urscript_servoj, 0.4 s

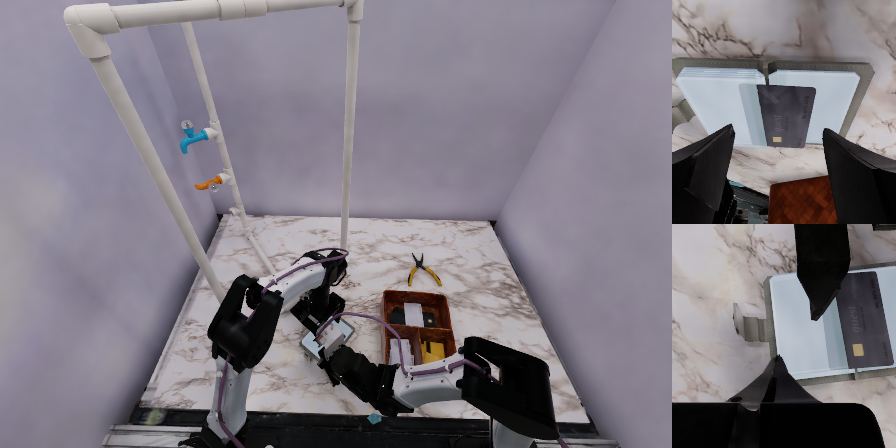R joints 71 106 44 32 21 11, 199 99 33, 61 63 -48, 72 -69 0, 0. L joints -31 116 85 -63 0 -82, 285 94 35, -6 5 -100, 78 -63 -8, 68. Camera -85 68 834, 71 0 -71, 2 -100 1
servoj([1.2314, 1.8538, 0.7731, 0.5513, 0.3740, 0.1924]) # right
rq_move(255) # right
servoj([-0.5414, 2.0209, 1.4878, -1.1038, -0.0058, -1.4371]) # left
rq_move(60) # left

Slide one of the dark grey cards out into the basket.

servoj([1.2278, 1.8735, 0.7623, 0.4799, 0.3561, 0.1870]) # right
servoj([-0.5384, 2.0526, 1.4858, -1.0922, -0.0024, -1.4407]) # left
rq_move(59) # left
